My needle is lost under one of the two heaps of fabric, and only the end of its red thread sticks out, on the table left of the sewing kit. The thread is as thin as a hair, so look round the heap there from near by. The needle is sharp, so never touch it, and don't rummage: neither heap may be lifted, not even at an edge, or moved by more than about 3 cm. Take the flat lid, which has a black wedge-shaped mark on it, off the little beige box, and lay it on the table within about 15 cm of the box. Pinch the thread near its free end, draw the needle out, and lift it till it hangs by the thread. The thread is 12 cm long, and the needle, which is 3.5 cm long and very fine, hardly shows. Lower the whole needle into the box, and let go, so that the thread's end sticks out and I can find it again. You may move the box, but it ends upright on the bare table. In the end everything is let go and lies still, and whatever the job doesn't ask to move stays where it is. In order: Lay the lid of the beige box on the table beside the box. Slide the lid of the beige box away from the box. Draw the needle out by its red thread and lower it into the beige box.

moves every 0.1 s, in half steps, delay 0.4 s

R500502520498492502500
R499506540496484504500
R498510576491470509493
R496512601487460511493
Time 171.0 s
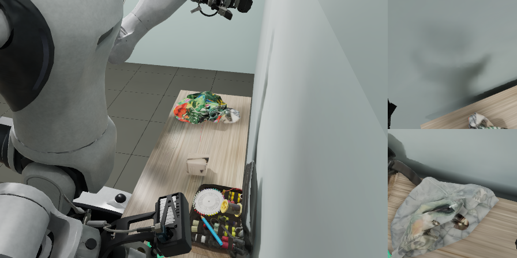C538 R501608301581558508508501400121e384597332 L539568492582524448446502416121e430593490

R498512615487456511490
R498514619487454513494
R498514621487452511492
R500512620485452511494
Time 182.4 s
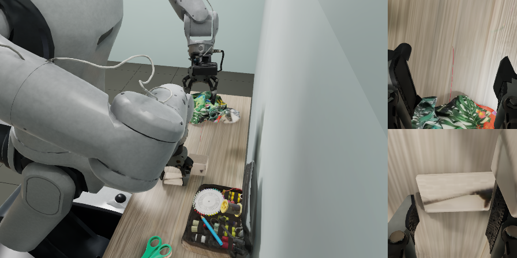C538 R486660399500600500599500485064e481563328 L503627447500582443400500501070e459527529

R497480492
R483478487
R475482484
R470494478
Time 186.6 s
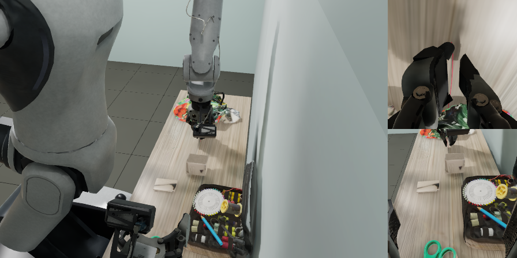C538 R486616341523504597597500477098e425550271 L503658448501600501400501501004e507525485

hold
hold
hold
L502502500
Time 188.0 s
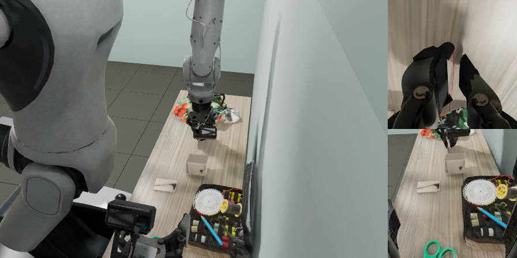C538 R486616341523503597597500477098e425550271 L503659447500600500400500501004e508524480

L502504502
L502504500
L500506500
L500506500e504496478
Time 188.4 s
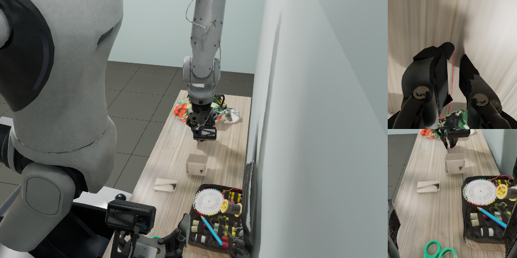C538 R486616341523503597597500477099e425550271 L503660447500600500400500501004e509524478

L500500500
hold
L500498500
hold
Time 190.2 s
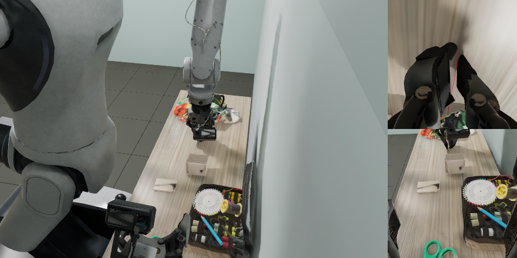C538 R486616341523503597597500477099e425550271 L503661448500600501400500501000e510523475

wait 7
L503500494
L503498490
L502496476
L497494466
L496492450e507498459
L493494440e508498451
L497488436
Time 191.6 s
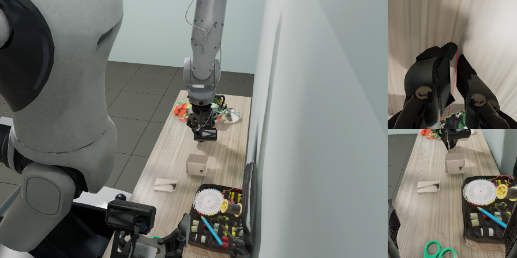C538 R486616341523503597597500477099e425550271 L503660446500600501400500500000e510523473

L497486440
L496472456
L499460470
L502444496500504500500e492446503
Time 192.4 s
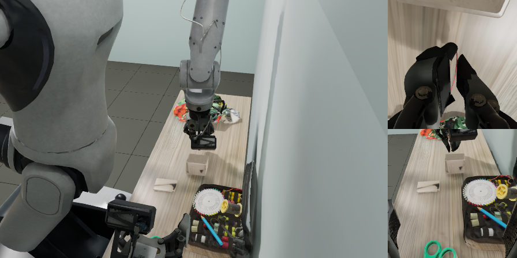C538 R486616341523503597597500477099e425550271 L501651430500600501400500502000e510517466

L512448565500502498500
L507456564
L507460560500502498500
L506456548498504500500e457462556
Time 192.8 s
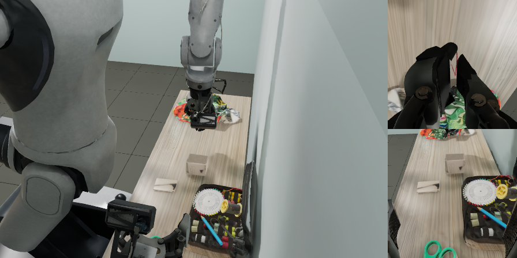C538 R486616341523503597597500477099e425550271 L503638439500600501400500503000e505504474

L505450540e452462554
L506444524500502498500
L505440514500504498500
L502444504
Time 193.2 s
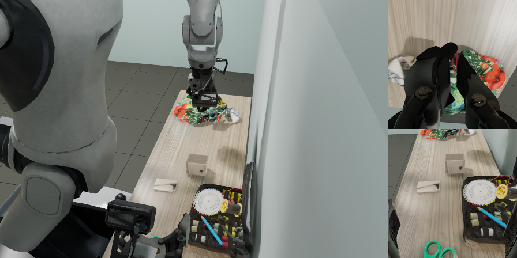C538 R486616341523503597597500477099e425550271 L504628452499600500400499506000e497493484

L504452502500504498500
L502466500
L502478500e481492516
L500490500e491500515
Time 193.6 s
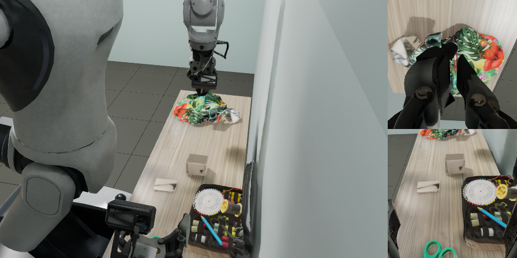C538 R486616341523503597597500477099e425550271 L504617454500600500400500509000e489486490

L500496496
hold
hold
hold
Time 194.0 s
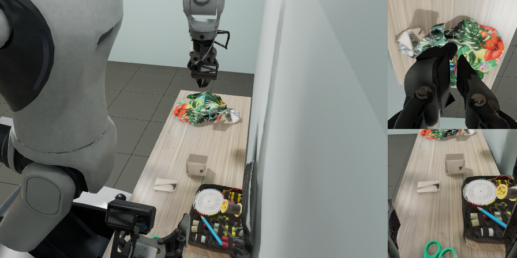C538 R486616341523503597597500477099e425550271 L504613455501600500400500510000e485483492

hold
hold
hold
hold
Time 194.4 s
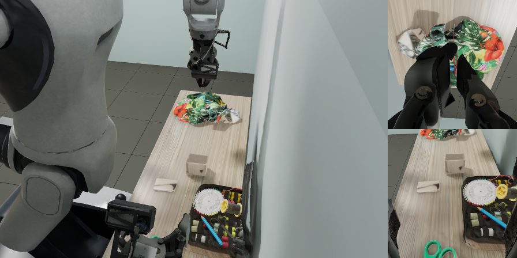C538 R486616341523503597597500477099e425550271 L504613454500600500400500510000e485483492

hold
hold
hold
hold
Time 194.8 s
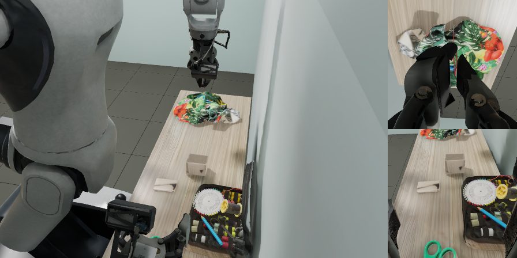C538 R486616341523503597597500477099e425550271 L504613454500600500400500510000e485483492

hold
hold
hold
hold
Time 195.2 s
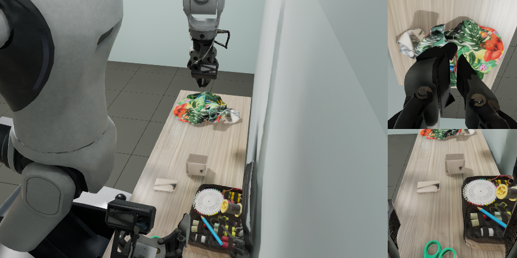C538 R486616341523503597597500477099e425550271 L504613454500600500400500510000e485483492

hold
hold
hold
hold
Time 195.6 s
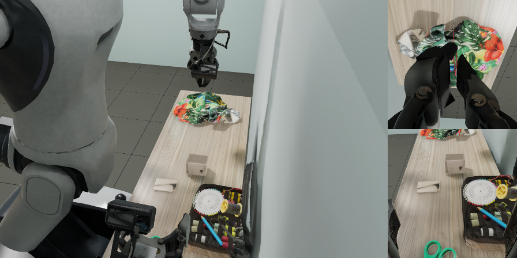C538 R486616341523503597597500477099e425550271 L504613454500600500400500510000e485483492

hold
hold
hold
hold
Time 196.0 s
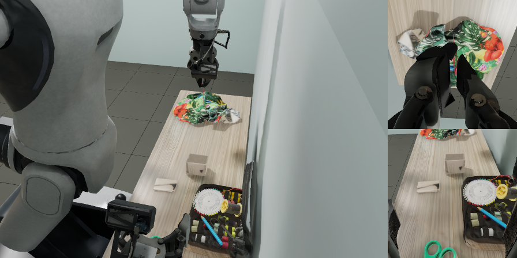C538 R486616341523503597597500477099e425550271 L504613454500600500400500510000e485483492

hold
hold
hold
hold
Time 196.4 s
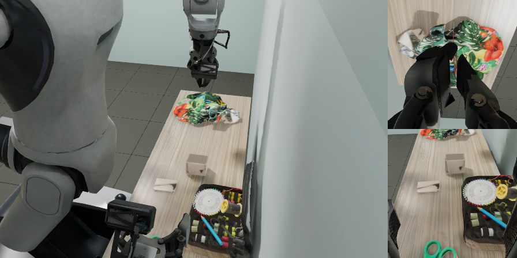C538 R486616341523503597597500477099e425550271 L504613454500600500400500510000e485483492

hold
hold
hold
hold
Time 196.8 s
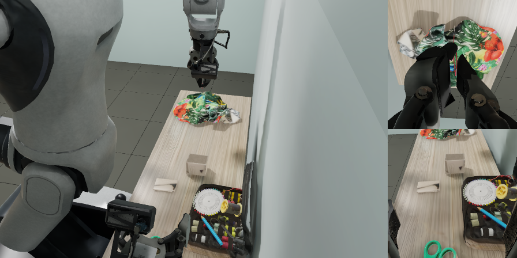C538 R486616341523503597597500477099e425550271 L504613454500600500400500510000e485483492

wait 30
L499500494
L499500488
L497500470500502500500
L496500458500504500500
L497500438500506500500
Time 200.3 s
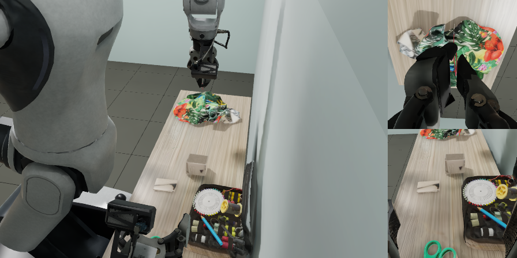C538 R486616341523503597597500477099e425550271 L504613453500600500400500510000e486483491

L496502426500506500500
L495502412500508500500
L492502404500510500500e539522442
L494502400500510498500e539524440
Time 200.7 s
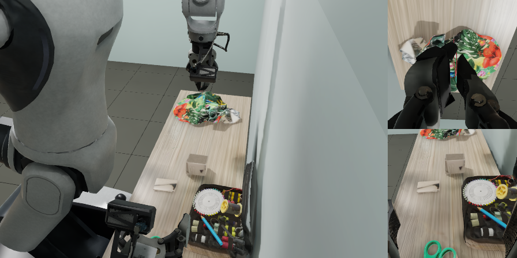C538 R486616341523503597597500477099e425550271 L503613446500600500401500511000e489484486

L491502398500508500500
L492502406500508500500
L495502412500508500500
L496502430
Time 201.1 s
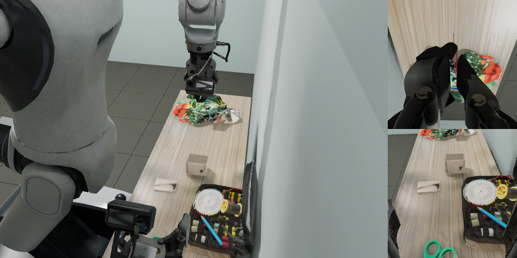C538 R486616341523503597597500477099e425550271 L502613425500600500401500517000e496487473

L497500444498504500500
L497500464e508514481
L498502476
L499502488
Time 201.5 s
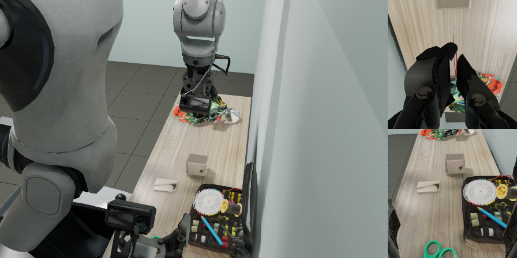C538 R486616341523503597597500477099e425550271 L501613411500600500402500520000e500489463

L500502496
hold
hold
hold
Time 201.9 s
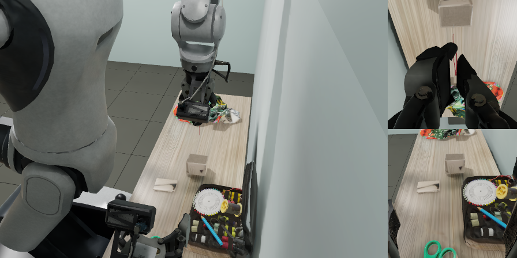C538 R486616341523503597597500477099e425550271 L500613405500600500402500521000e501491459

hold
hold
hold
hold
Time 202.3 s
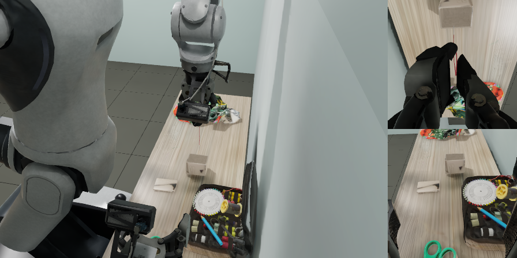C538 R486616341523503597597500477099e425550271 L500613405500600500402500521000e501491459

hold
hold
hold
hold
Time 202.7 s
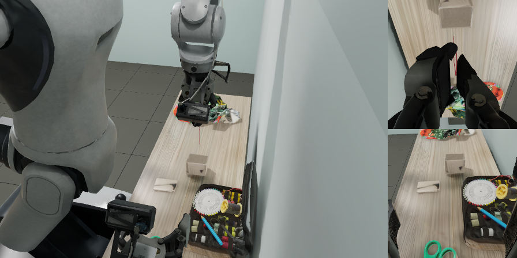C538 R486616341523503597597500477099e425550271 L500613405500600500402500521000e501491459

hold
hold
hold
hold
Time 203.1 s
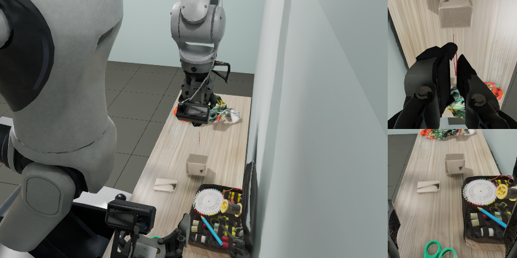C538 R486616341523503597597500477099e425550271 L500613405500600500402500521000e501491459

hold
hold
hold
hold
hold
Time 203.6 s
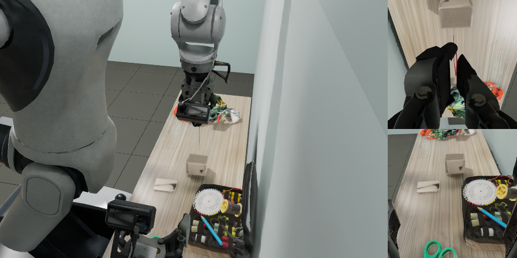C538 R486616341523503597597500477099e425550271 L500613405500600500402500521000e501491458

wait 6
L500504498
L498510498
L496522500
L496530500
L496540502
L496548502
L496550498
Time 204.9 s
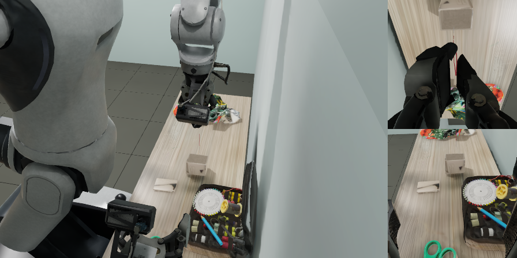C538 R486616341523503597597500477099e425550271 L500615405500600499402500521000e502493457

L493548493
L495542484
L492536479
L491530471
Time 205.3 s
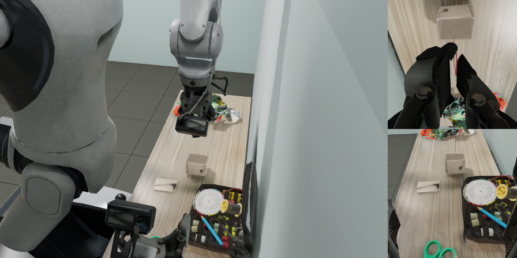C538 R486616341523503597597500477099e425550271 L499624404500600499402500521000e504498453

L489524465
L489524463
L491526463
L491528467
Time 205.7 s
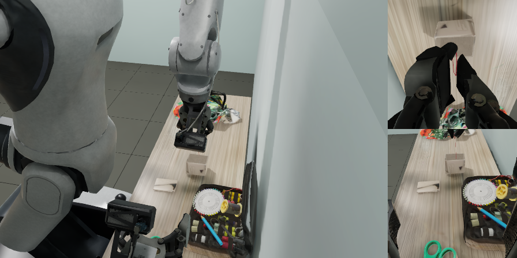C538 R486616341523503597597500477099e425550271 L498631400500600500402500521000e506505447

L491530471
L492528477
L493524483
L495518488
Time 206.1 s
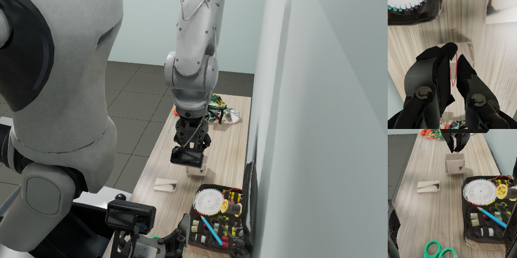C538 R486616341523503597597500477099e425550271 L497636392500600499402500521000e507510441

L497514492
L500508496
hold
hold
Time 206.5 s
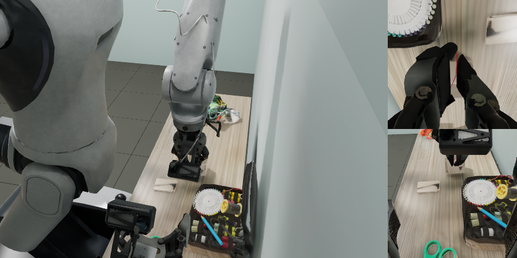C538 R486616341523503597597500477099e425550271 L495641388500600499402500521000e507515437

hold
hold
hold
hold
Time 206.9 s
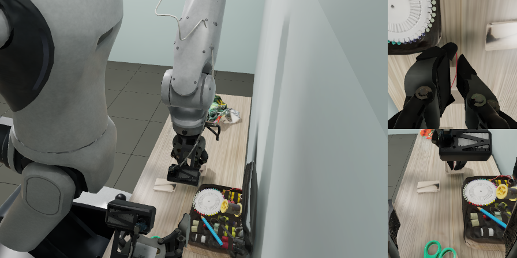C538 R486616341523503597597500477099e425550271 L495642388500600500402500521000e507516436

hold
hold
hold
hold
L500500500502502500520
L500500500502502500520
L500498500500500500516
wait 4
L500496498500500500515
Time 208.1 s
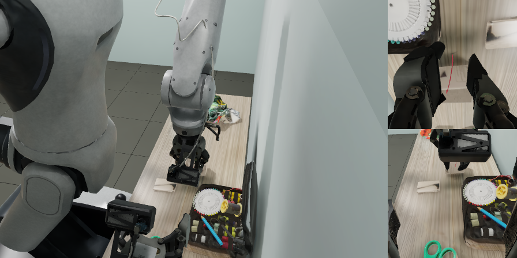C538 R486616341523503597597500477099e425550271 L495642388500600500402500522019e506516436

L500492500500500500515
L500480502494500501514
L501472506488500501506
L505454514476498504512
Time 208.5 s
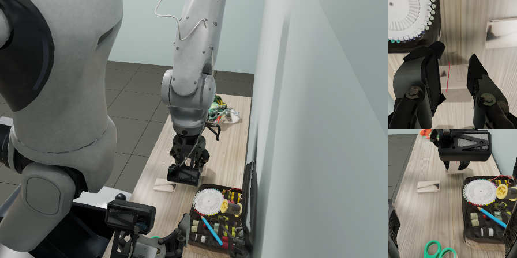C538 R486616341523503597597500477099e425550271 L496642388500600500402500522024e507515436

L504438522468496507509
L509438539466494507515
L510448551464496507510
L513458563466496507514
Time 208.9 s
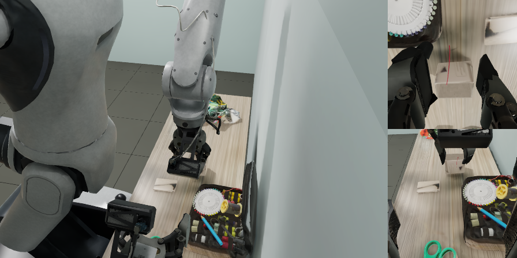C538 R486616341523503597597500477099e425550271 L495636389498600491402500521041e507511445

L513468563470494507510
L508480547480496504506
L507484540484496503509
L505484532484498503508
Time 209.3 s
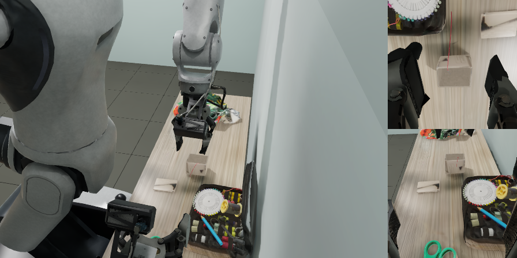C538 R486616341523503597597500477099e425550271 L498625397494594465402501519058e506504467

L507488532486496503506
L504490526488498503500
L504492522492498503500
L503496514
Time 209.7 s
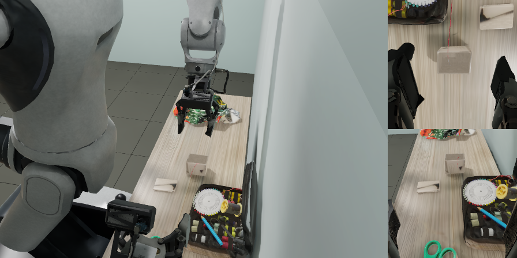C538 R486616341523503597597500477099e425550271 L499621405493588452401501517070e502503483

L501496512496500500500
L499496512494500501500e488508527
L501496514494500502500
L501496512494500502500
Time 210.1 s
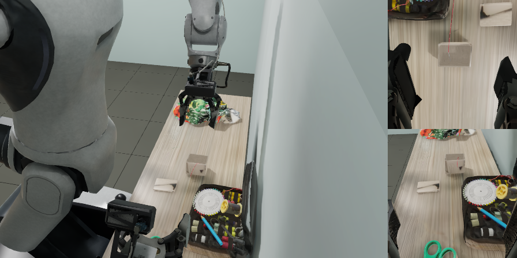C538 R486616341523503597597500477099e425550271 L501619409492584446401501515071e499503492

L503496514494498501500
L501498510
L498500504
hold
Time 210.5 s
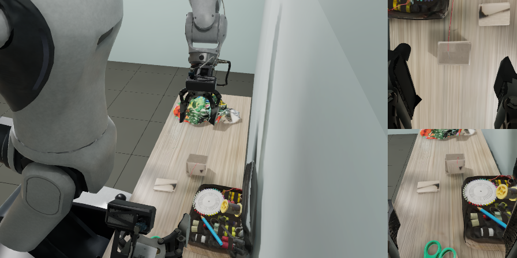C538 R486616341523503597597500477099e425550271 L501618411492582443401501515071e497504496

hold
hold
hold
hold
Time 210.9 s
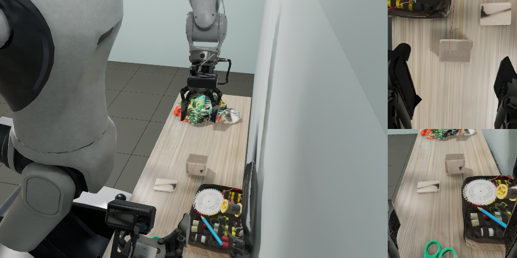C538 R486616341523503597597500477099e425550271 L501618412492581442401501514071e496504497

hold
hold
hold
hold
